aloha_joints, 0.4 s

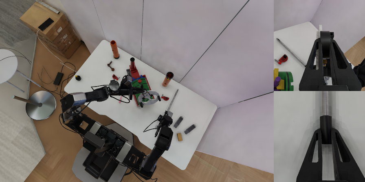R joints 7 133 -33 -52 1 5, 412 -281 23, 68 8 -73, 6 -100 -5, 14. L joints -38 113 -85 -22 -16 -27, 398 -50 389, 57 -81 -13, -69 -55 47, 12. Camera 165 -159 1323, 22 14 -97, 53 -85 0
[-0.671, 1.981, -1.479, -0.384, -0.286, -0.469, 0.12, 0.119, 2.314, -0.572, -0.903, 0.010, 0.083, 0.15]

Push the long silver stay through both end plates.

[-0.809, 2.138, -1.502, -0.327, -0.047, -0.339, 0.00, 0.118, 2.200, -0.610, -0.764, 0.012, 0.084, 0.00]
